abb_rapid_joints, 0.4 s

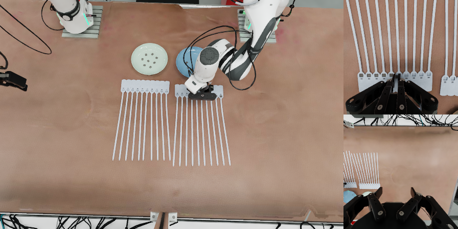R joints 5 8 0 -89 0 93 6, 579 -482 409, -9 0 -100, -3 -100 1, 89. L joints -29 28 -11 -125 10 151 -47, 413 162 20, 0 1 -100, -3 -100 -1, 12. Camera 860 20 1022, -31 1 -95, -2 100 1
T_ROB_R: MoveAbsJ [4.5,7.7,-0.3,-89.2,-0.2,92.6,5.7], vmax, fine, tool0;
T_ROB_R: g_MoveTo 88.8;
T_ROB_L: MoveAbsJ [-28.9,28.4,-11.1,-124.9,10.3,151.0,-47.5], vmax, fine, tool0;
T_ROB_L: g_MoveTo 11.7;

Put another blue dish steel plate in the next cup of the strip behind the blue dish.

T_ROB_L: MoveAbsJ [-28.2,28.6,-11.9,-123.3,8.2,149.4,-46.3], vmax, fine, tool0;
T_ROB_L: g_MoveTo 11.6;
